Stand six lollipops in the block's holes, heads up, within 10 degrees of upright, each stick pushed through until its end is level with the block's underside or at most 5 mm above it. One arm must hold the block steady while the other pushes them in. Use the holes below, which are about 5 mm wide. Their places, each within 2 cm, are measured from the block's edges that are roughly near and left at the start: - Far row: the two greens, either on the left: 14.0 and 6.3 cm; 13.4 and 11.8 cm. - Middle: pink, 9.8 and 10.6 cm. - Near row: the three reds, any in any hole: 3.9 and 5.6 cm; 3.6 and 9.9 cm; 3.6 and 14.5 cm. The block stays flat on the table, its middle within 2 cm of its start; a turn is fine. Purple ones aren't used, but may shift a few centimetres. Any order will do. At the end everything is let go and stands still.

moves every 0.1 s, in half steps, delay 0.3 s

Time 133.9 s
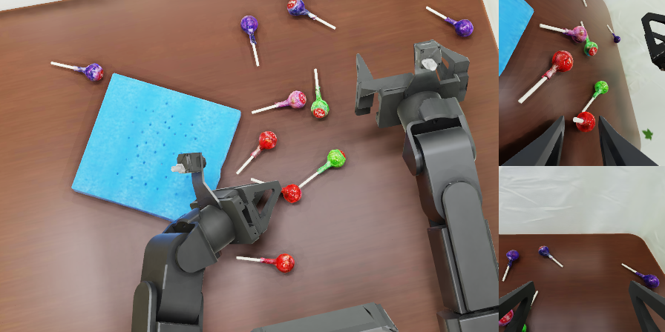C576 R548735345480539590598502520100e583730230 L504753303567542561559420490039e460731197

L512448501566544535500
L503466503560546554500
L504466509556544563500
L517456508552548562500
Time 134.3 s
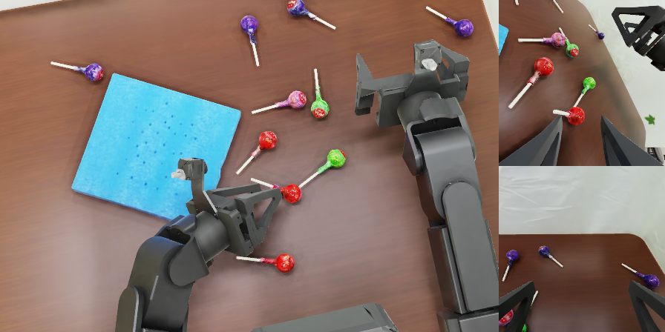C576 R548735345480539590598502520100e583730230 L506747299574536557564437456040e450729198

L517454508548548562500
L514460511544550563500
L513464507538552561500
L512468511534556559500
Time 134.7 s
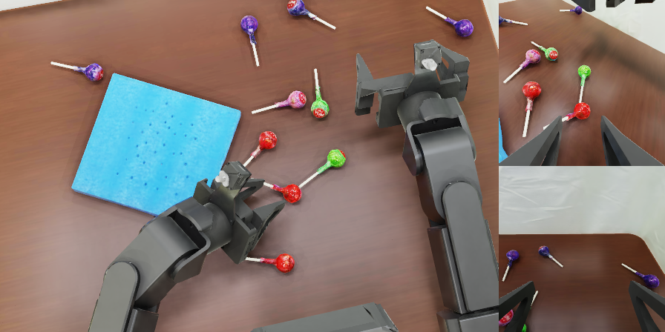C576 R548735345480539590598502520100e583730230 L507745299570554547560490421040e436727211

L512472509530558560500
L510480512524558558500
L512480509519562553500
L512486511510564549500
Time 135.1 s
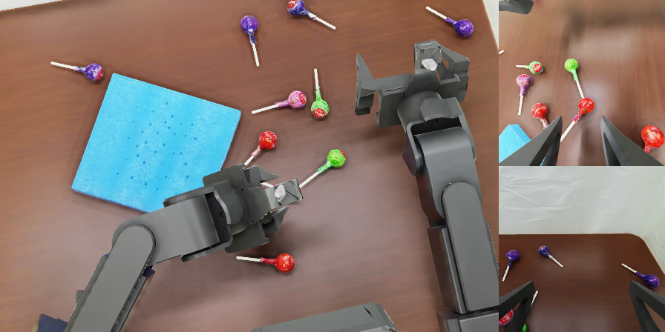C576 R548735345480539590598502520100e583730230 L509743298556576533519527405040e428721232

L514496513504562550500
L515504516496562548500
L514510511490562547500e542386654
L504516517489552541500e547384635
